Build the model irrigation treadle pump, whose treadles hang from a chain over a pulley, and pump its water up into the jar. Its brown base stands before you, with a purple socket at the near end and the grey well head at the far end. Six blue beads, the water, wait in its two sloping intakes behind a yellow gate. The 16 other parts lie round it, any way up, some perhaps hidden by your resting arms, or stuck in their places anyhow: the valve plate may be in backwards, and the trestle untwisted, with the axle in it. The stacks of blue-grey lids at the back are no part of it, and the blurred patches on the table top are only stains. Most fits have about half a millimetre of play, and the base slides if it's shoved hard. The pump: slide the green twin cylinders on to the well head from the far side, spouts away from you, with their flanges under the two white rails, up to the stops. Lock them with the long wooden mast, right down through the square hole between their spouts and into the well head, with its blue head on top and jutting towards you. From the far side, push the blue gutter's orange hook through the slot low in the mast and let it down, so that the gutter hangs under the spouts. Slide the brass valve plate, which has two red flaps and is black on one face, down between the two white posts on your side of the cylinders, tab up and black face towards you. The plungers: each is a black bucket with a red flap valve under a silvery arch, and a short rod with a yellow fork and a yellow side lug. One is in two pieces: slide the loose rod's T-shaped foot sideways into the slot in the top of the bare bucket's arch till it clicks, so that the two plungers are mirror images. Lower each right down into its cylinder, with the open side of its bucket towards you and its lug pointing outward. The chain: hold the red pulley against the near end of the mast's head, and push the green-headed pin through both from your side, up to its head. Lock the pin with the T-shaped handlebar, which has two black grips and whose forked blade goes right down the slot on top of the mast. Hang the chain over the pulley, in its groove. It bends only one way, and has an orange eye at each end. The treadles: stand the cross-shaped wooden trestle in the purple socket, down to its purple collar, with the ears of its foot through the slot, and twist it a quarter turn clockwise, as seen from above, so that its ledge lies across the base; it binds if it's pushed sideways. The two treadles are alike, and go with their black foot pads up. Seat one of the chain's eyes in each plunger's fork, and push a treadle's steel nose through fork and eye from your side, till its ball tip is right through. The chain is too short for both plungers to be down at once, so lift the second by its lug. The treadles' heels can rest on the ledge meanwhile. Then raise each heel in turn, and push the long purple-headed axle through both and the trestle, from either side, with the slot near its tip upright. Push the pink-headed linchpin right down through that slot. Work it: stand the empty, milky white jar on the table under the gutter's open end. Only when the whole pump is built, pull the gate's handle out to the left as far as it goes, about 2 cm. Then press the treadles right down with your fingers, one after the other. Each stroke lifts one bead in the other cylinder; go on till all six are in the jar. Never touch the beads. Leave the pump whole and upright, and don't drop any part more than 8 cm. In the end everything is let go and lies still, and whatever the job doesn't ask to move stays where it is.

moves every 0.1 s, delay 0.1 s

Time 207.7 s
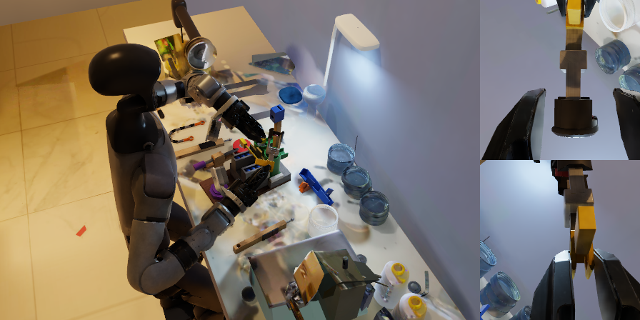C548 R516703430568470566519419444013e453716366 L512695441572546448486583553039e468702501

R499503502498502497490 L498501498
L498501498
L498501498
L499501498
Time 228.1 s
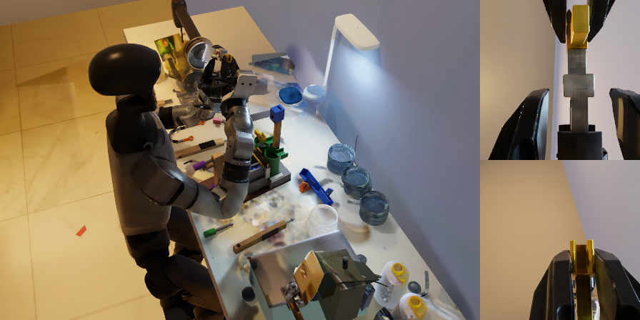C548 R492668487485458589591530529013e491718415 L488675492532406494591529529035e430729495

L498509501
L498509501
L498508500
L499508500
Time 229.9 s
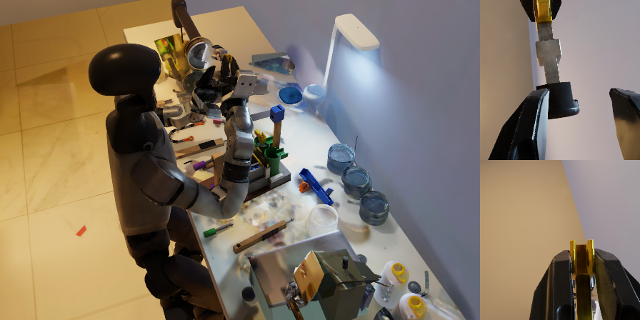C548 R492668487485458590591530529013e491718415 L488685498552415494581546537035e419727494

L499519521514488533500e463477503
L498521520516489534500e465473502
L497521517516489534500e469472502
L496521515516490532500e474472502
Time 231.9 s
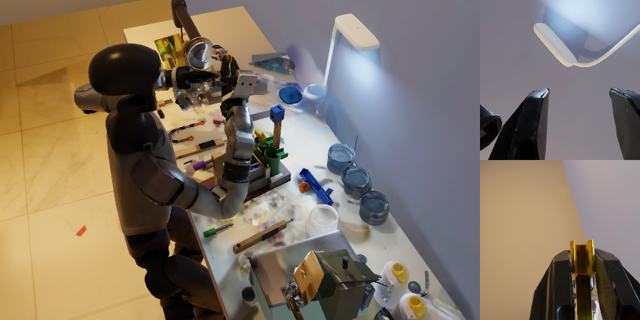C548 R492668487485458590591530529013e491718415 L483701509599487490516560579035e397705495

L489489489527508509500e493475501
L490491487530509511500e494473501
L490494486531510513500e495472501
L490497486532511514500e498471501
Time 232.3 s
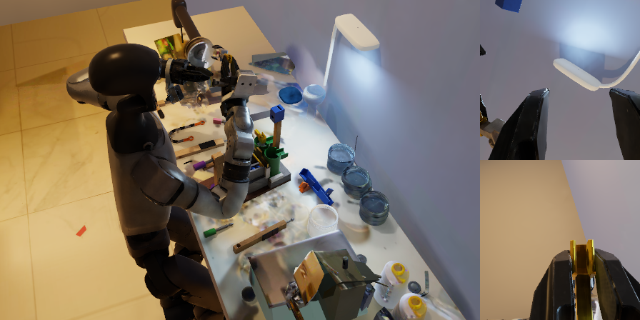C548 R492668487485458590591530529013e491718415 L479698504597506478519534592035e394696496

L490499488531512515500e500472501
L491501490530512515500e502473502
L491502492528512515500e504474502
L492503494526511514500e504477501
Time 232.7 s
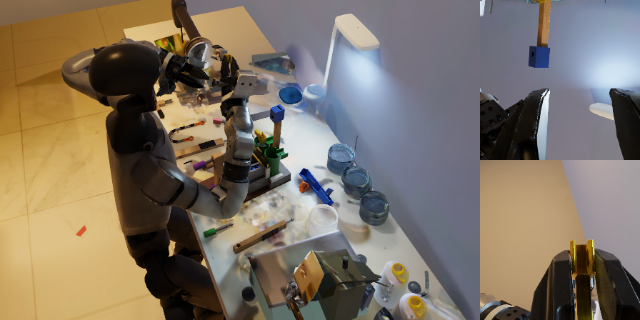C548 R492668487485458590591530529013e491718415 L476699498589535469531505595035e394685497

L493503497524509512500e505480501
L494502500521507510500e505483501
L495501501517506509500e504486500
L496500503513504506500e504490501
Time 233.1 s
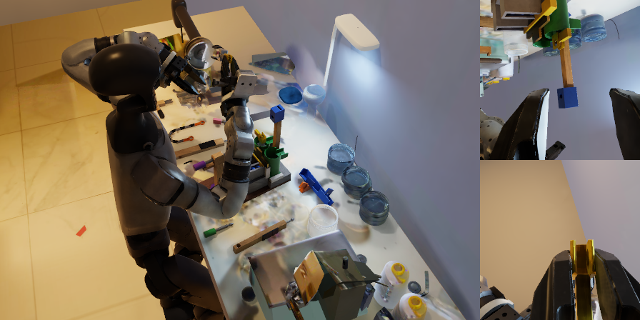C548 R492668487485458590591530529013e491718415 L473702495576557470545486588035e396678497

L498498505508501503500e502494500
L499498506505499501500e500498499
L500498506
L500498506
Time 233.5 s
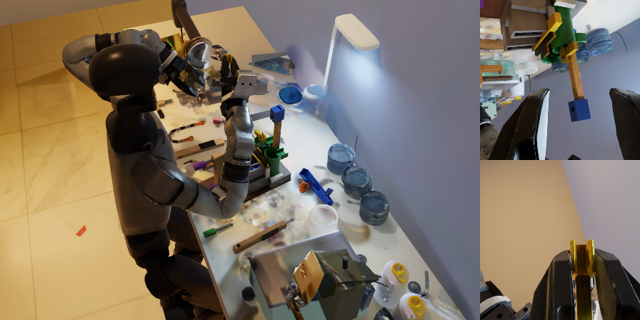C548 R492668487485458590591530529013e491718415 L473702494572564472549481585035e397676498

L500498506
L500498506
L500498506
L500498506
L500498506
L500498506
L500498506
L500498506
L500499506
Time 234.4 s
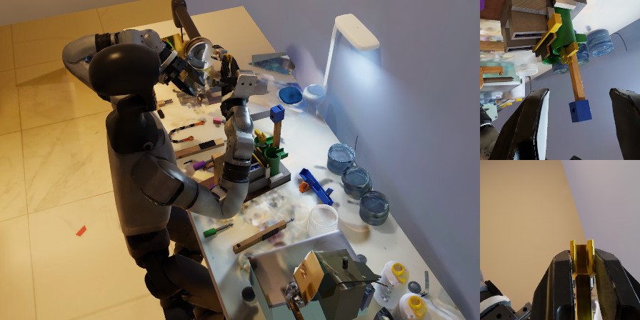C548 R492668487485458590591530529013e491718415 L472702494572564473550480585035e397675498

L500499505
L500500503
L500499502
hold
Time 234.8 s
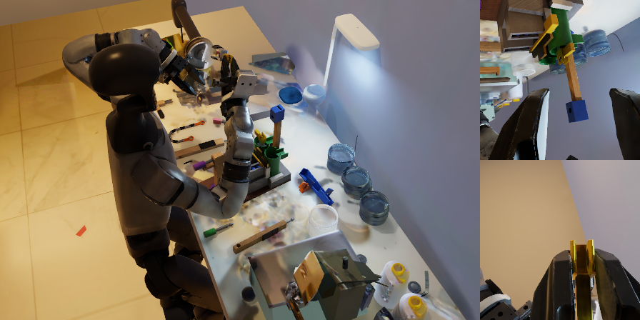C548 R492668487485458590591530529013e491718415 L473702495572564474549480585035e397675498

hold
hold
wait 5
R498499496497499498490 L500500500500500500535
R496499492494499496490 L500500500499500500535
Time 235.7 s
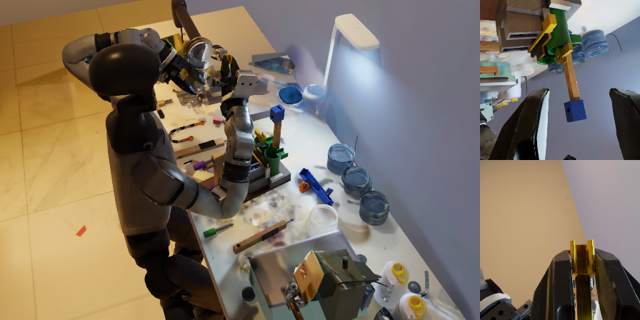C548 R492668487485459590591530529013e491718415 L472702495572564474548480585042e397675497

R493499487490496494490 L500500500500500500520
R492499484488494492490
R494502481486493490490
R496505480485493490490
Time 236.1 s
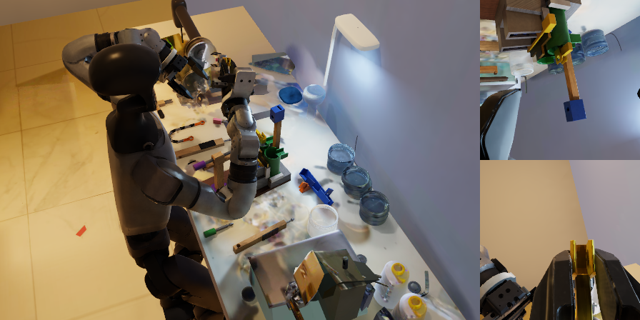C548 R491668483479472594593524528013e497712410 L473701495572564474548480585069e397675497

R499508480484493490490
R502509481483492490490
R507512481483492490490 Le499493497
R510514482483493490490 Le499493496
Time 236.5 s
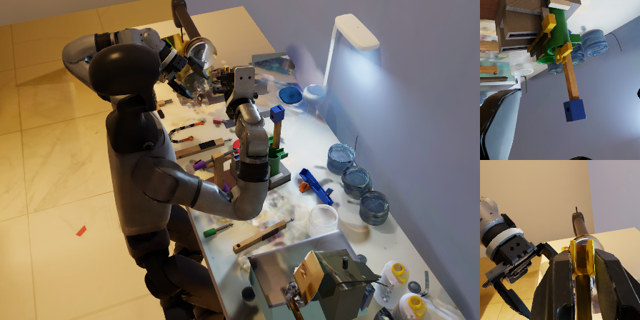C548 R490671476468495595593516533013e502702403 L472702496572564475548480586069e397675497

R515517484484494490490 L501499498
R518520485483495490490 L502498498
R522523486483495490490 L501499498
R525525487483495489490
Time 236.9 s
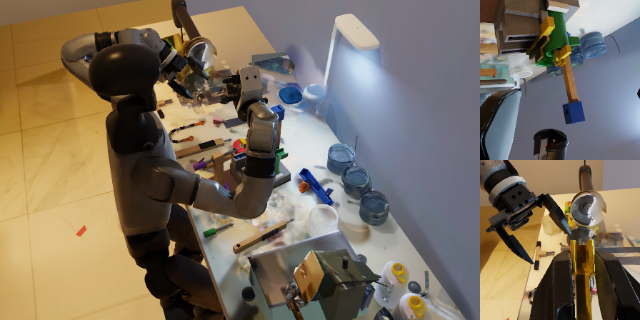C548 R494677470460519590592509539013e504693398 L472702496572565475548479585069e397674497

R529527489483495489490
R531529489483495488490
R533530490484496488490
R534531490485496489490 Le500494497
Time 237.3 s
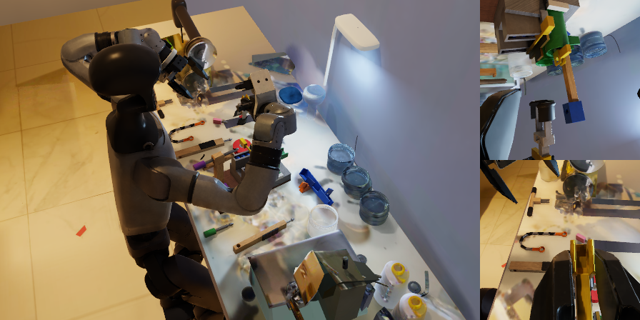C548 R503686466458543580589505545013e505686396 L473702496572564475548480586069e397673497

R532528492487497490490 Le500493497
R530524493489497491490
R520514495494498494490 L501498500
R517511496495499496490
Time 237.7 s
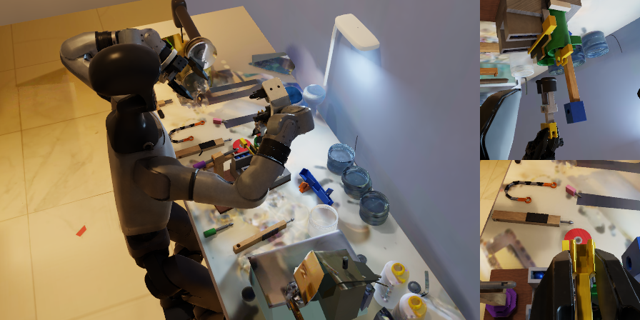C548 R512697464459559569587502549013e505683399 L473702495572564474548480585069e397672496

R515509498496499496490
R515508499496500496490e500491505
R513506498497500496490e500490503
R508505498
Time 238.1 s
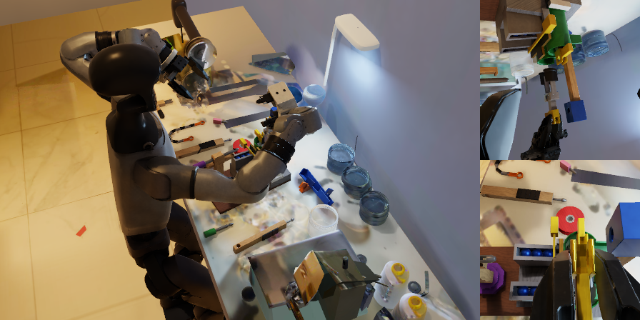C548 R517701463461566564586501551013e505682401 L473702495572564474548480585069e397672496

R506505500
R504502501 Le500494496
R504502501 Le500494496
R504502500
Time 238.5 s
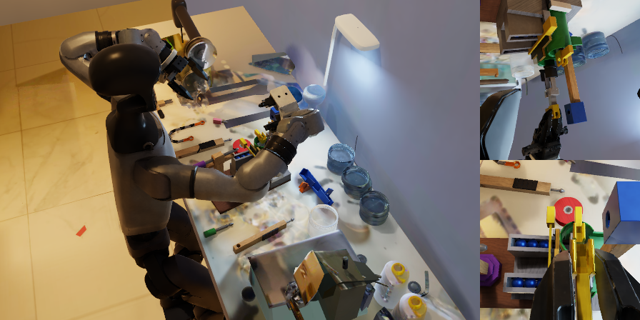C548 R518704463461567563585501552013e505682401 L472702496572565474548481585069e397671495

R504502501 L501497499
R504501501e499494499 L501498500
R503499501e499493499
R502497500
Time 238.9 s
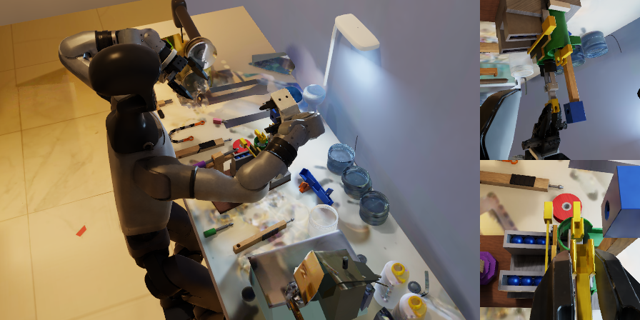C548 R519706463461568563585501552013e505682401 L472702496572564475548480585069e397670495

R502496501
R503494501
R503494500
R502494501
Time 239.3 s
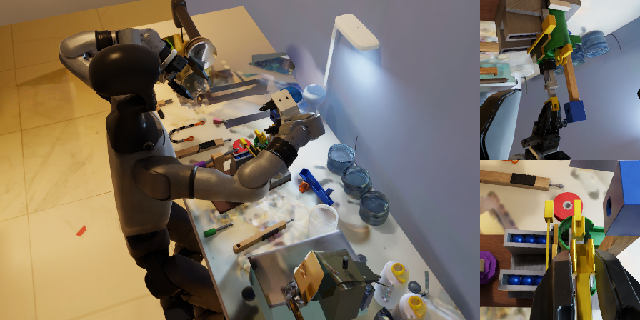C548 R519707463461568563585501552013e505681401 L473702496572564474548480585069e397670495

R502494501
R502494501
R502494501
R502494500
R502494500
R502494501
R502494501
R502494501
R502494501
R502494501
R502494501
R502494501
R502494501
R502494501
R502494501
R501494501
R501495501
R501497500
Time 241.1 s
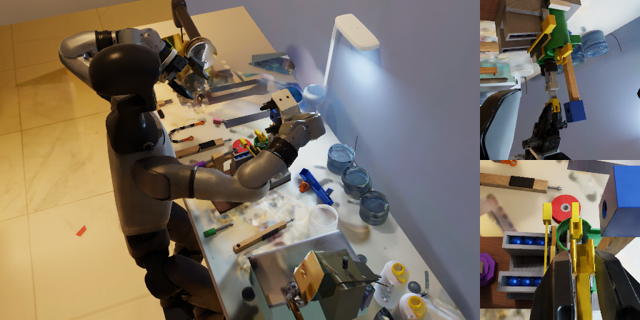C548 R519706463461567564586500551013e505681401 L473702495572564474548480585069e397670495

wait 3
R500502500
R500505499
R500506499
R499507500
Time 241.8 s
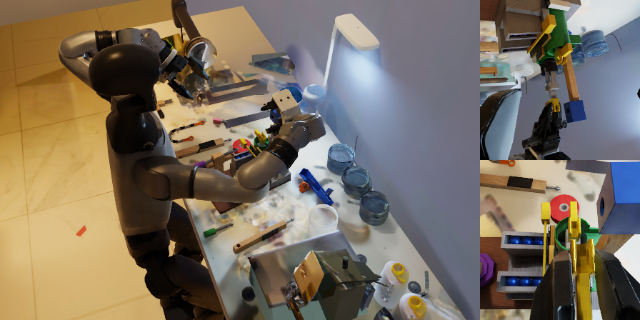C548 R520706463462566564586500551013e505681401 L473702495572564474548480585069e397670495

R499508500
R499508500
R500508500
R500509500
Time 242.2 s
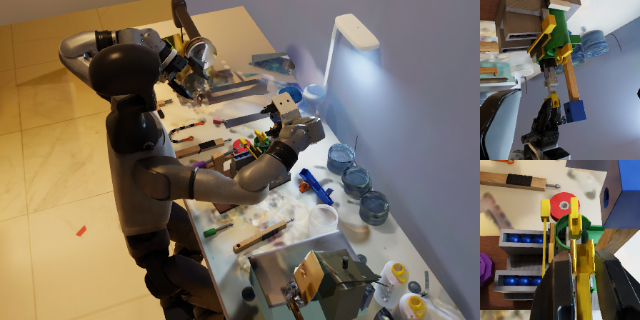C548 R520708463462566565586500551013e505683400 L473702495572564474548480585069e397670495

R500510500
R500510500e500498500
R499511500e500498500
R498509500
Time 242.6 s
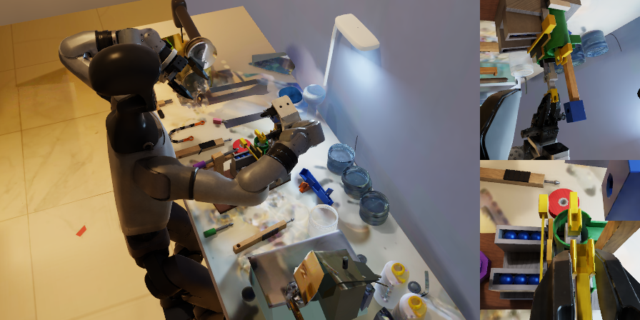C548 R520711463462566564586500551013e505683400 L473702495572564474548480585069e397670495

R499509500
R499509500
R499509500
R499509500
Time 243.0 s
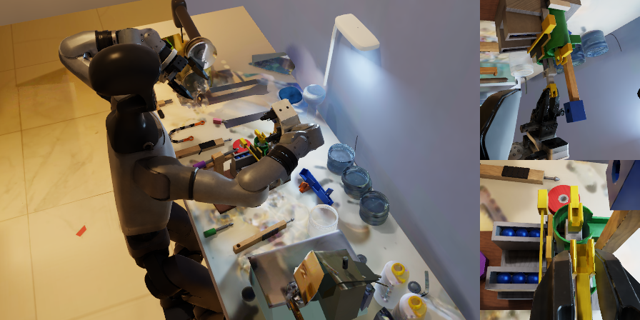C548 R520714463462566565586500550013e505684400 L473702495572564474548480585069e397670495

R499510500
R499510500
R500510500
R500510500
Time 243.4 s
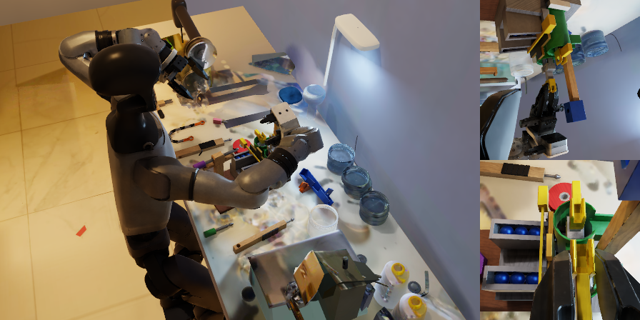C548 R520716463462566565586500551013e505685399 L473702495572564474548480585069e397670495

R500510500
R500510499
R500510499
R500510500
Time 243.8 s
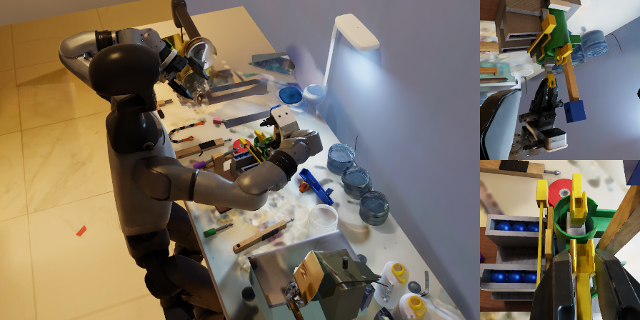C548 R520719463462566565586500551013e505686400 L473702495572564474548480585069e397670495

R500510500
R500511500
R500510499
R499510499
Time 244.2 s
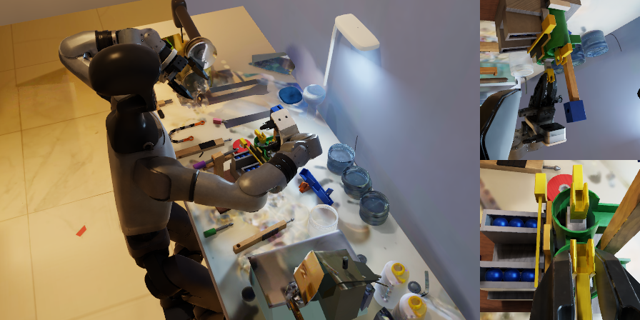C548 R520721463462566565586500551013e505688400 L473702495572564474548480585069e397670495

R499510499
R499509500e500500502
R500510500e500500503
R499510500
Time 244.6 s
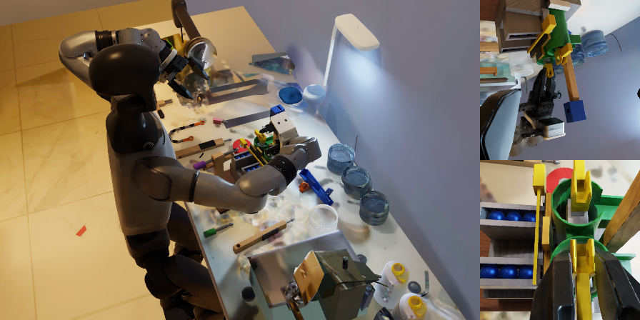C548 R520724463462566564586500551013e505689400 L473702495572564474548480585069e397670495

R500508500
R499506500
R499504500
R499503500
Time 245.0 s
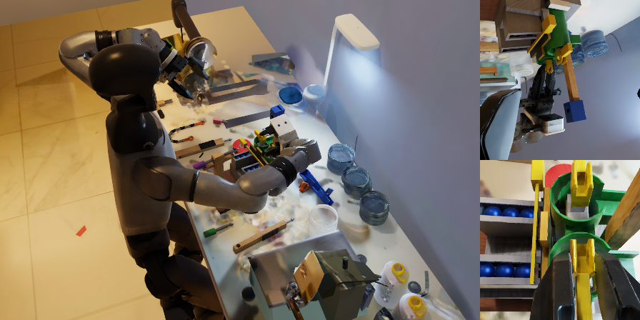C548 R520726463462566564586500551013e505689400 L473702495572564474548480585069e397670495

R499503500
R498503500
R499503500
R499503499
R499503499
R498503499
R499503499
R499503499
R499503499
R498503499
R499503499
R499503499
R499503499
R499503499
R498503499
R499502499
R499503499
R499503499
R499503499
R499503499
R499503499
R499503499
R499503499499500501514
R499502499499500501512
R499502500499500501509
hold
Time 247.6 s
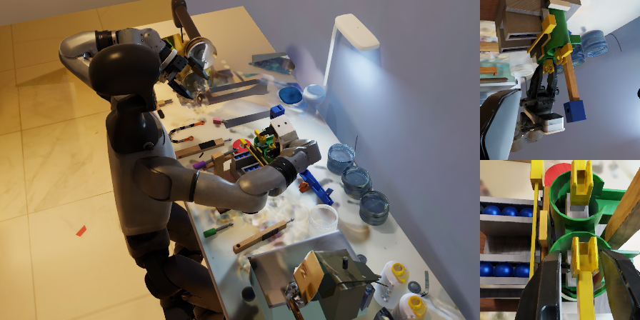C548 R520726463462566564586500551023e505689400 L473702495572564474548480585069e397670495

hold
hold
R503494493
R507488487
R510482485500501500500
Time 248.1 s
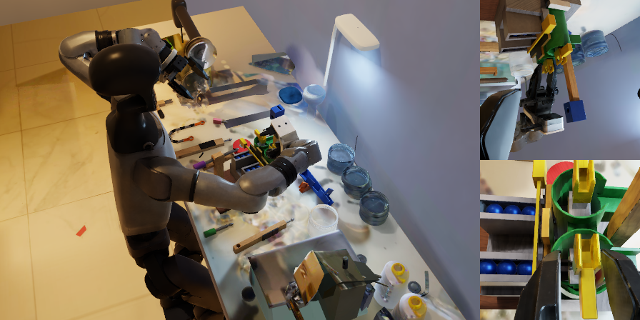C548 R520726461461567564586501551023e505689400 L473702495572564474548480585069e397670495

R511480486501502500500
R511481489500508500500
R512483492499514500500
R513486495498518500500
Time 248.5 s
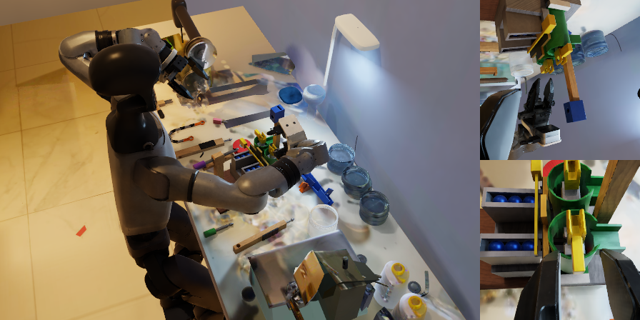C548 R525720456466567566589502545023e505685397 L473702495572564474548480585069e397670495

R513488496498520500500
R514491495498521500500
R514492494497521500500
R515495495497521501500
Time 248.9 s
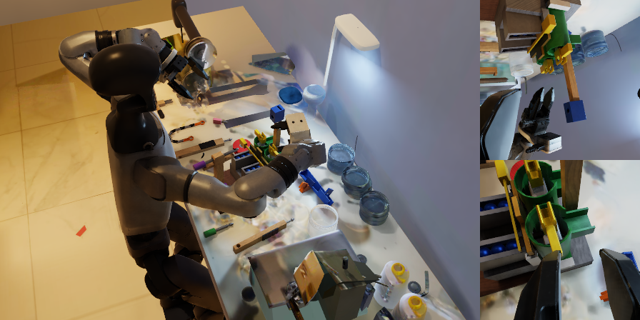C548 R530716454483570570598502522023e503681392 L473702495572564474548480585069e397670495

R515496494497522500500
R516499494498523500500
R515501493498522500500
R515504493498522500500
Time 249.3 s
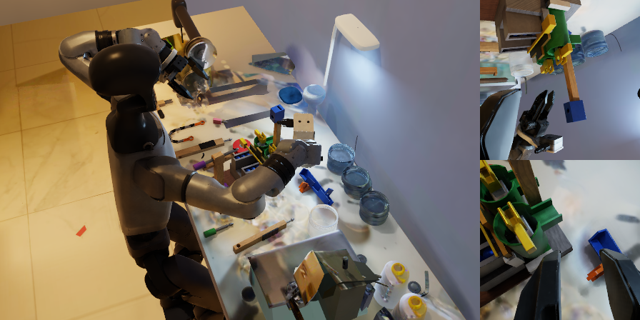C548 R535716452502572569600503495023e503680390 L473702495572564474548480585069e397670495

R516506492497522500500
R516509492497522500500
R516511492497522500500
R515514493497522500500
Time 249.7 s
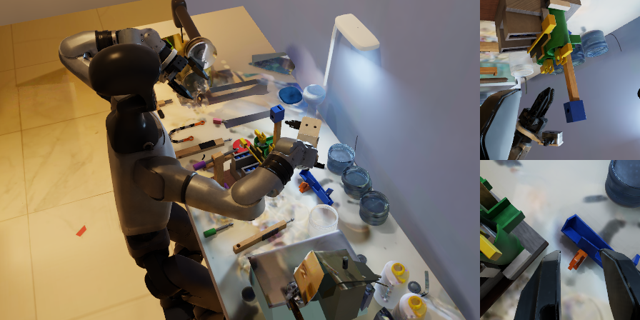C548 R541719449520575563595502468023e503681389 L473702495572564474548480585069e397670495

R515514493497522500500
R516516493498522500500
R517518492498522500500
R517521492498522499500
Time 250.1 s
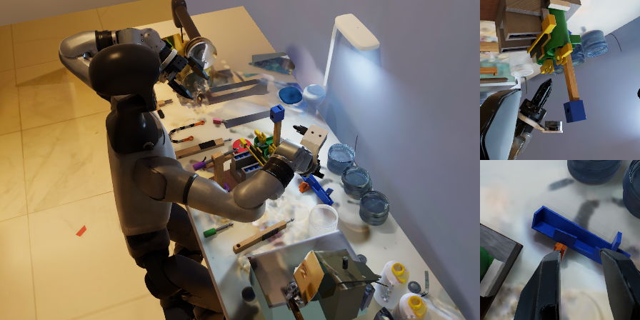C548 R546725447535578552583500444023e503685391 L473702495572564474548480585069e397670495

R516520492498521499500
R512512494499515499500
R511509496499512499500
R510510496499510499500
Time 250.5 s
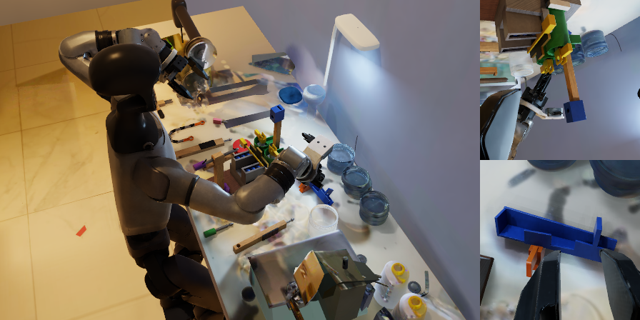C548 R551733444545579541569498427023e504690393 L473702495572564474548480585069e397670495

R509512496499510499500
R508508496500508499500
R506506498500506499500
R506505498500505499500e499510504
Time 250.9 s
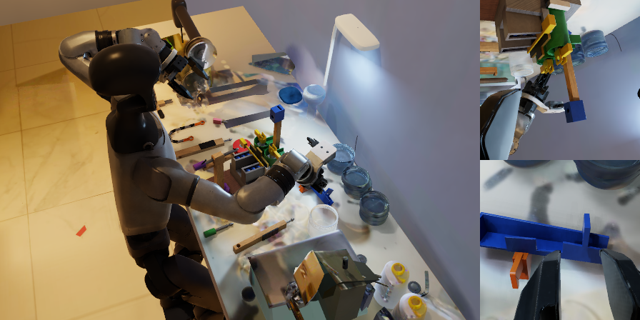C548 R553737443549580535561497421023e504693395 L473702495572564474548480585069e397670495

R505506498500505499500e499511504
R506505496499505498500
R507504496499505498500
R505503498499503498500
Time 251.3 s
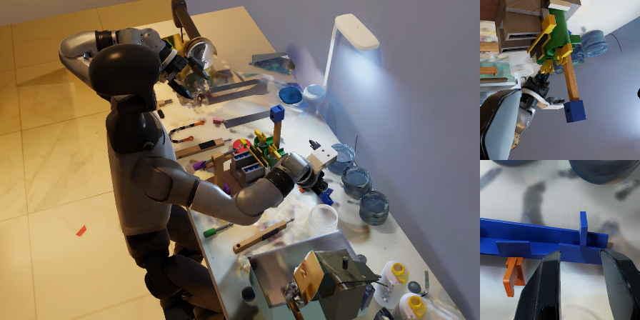C548 R554740443550580532556498417023e504696396 L473702495572564474548480585069e397670495

R504500498
R502499498
R502499499
R502499500
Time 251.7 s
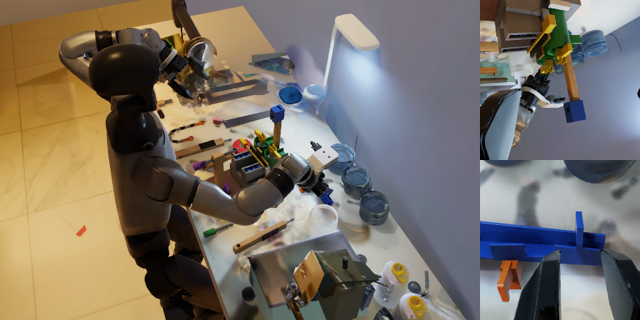C548 R554740442551580531555497416023e503696397 L473702495572564474548480585069e397670495

R502498500
R502498500
R502498500
R502498500
R502498500
R502498500
R502498500
R501498500
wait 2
